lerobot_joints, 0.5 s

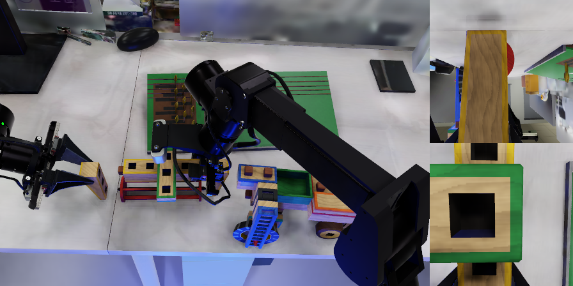R joints 39 128 121 -70 -14 -55, 348 37 97, -2 31 -95, 99 11 1, 31. L joints 14 106 69 -64 60 -73, 324 231 94, 10 -86 -50, 99 10 1, 31. Camera -10 8 700, 57 0 -82, 7 -100 5
{"right_j1.pos": 39.0, "right_j2.pos": 128.4, "right_j3.pos": 121.0, "right_j4.pos": -70.1, "right_j5.pos": -13.8, "right_j6.pos": -55.4, "right_grip.pos": 36, "left_j1.pos": 14.1, "left_j2.pos": 106.2, "left_j3.pos": 69.2, "left_j4.pos": -63.8, "left_j5.pos": 59.9, "left_j6.pos": -73.5, "left_grip.pos": 35}

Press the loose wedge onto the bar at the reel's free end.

{"right_j1.pos": 40.6, "right_j2.pos": 131.3, "right_j3.pos": 125.2, "right_j4.pos": -71.9, "right_j5.pos": -13.8, "right_j6.pos": -53.6, "right_grip.pos": 0, "left_j1.pos": 14.1, "left_j2.pos": 106.2, "left_j3.pos": 69.2, "left_j4.pos": -63.8, "left_j5.pos": 59.9, "left_j6.pos": -73.5, "left_grip.pos": 0}
